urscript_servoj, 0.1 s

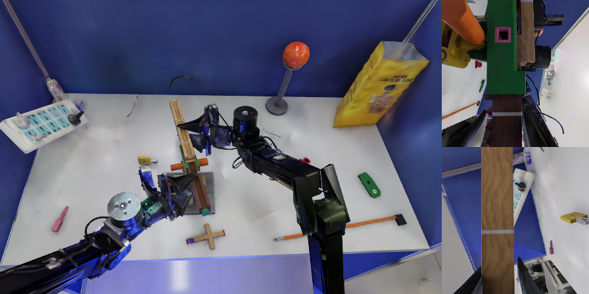R joints 22 127 88 28 -55 93, 492 34 173, 23 97 -11, -26 -5 -96, 26. L joints -40 82 33 44 10 -100, 316 4 205, 64 -76 -11, 25 6 97, 33. Camera -2 9 853, 54 -10 -84, -6 -99 8
servoj([0.3783, 2.2191, 1.5348, 0.4971, -0.9681, 1.6188]) # right
rq_move(180) # right
servoj([-0.7044, 1.4231, 0.5767, 0.7683, 0.1741, -1.7529]) # left
rq_move(159) # left

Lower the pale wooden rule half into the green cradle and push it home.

servoj([0.3797, 2.2377, 1.5166, 0.5225, -0.9713, 1.6130]) # right
rq_move(210) # right
rq_move(192) # left
